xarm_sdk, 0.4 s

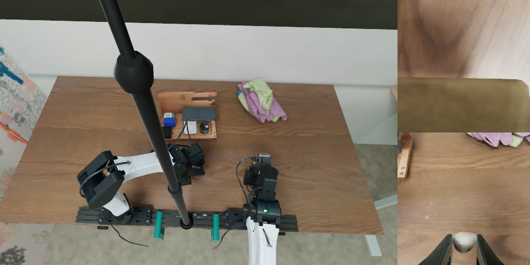R 191 -261 149, 83 -5 -55, -6 -100 0, 18. L 160 31 68, 7 -5 -100, -97 -24 -5, 58. Camera -152 -36 1001, 49 0 -87, 3 -100 1
right.set_servo_cartesian([191.3, -260.8, 148.9, -179.6, -56.5, -3.6])
right.set_gripper_position(169)
left.set_servo_cartesian([159.8, 31.2, 67.6, -176.9, -3.5, -76.5])
left.set_gripper_position(543)

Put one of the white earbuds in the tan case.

right.set_servo_cartesian([191.3, -260.7, 148.9, -179.6, -56.5, -3.6])
right.set_gripper_position(133)
left.set_servo_cartesian([183.9, 0.4, 82.2, -170.4, -2.0, -121.2])
left.set_gripper_position(492)
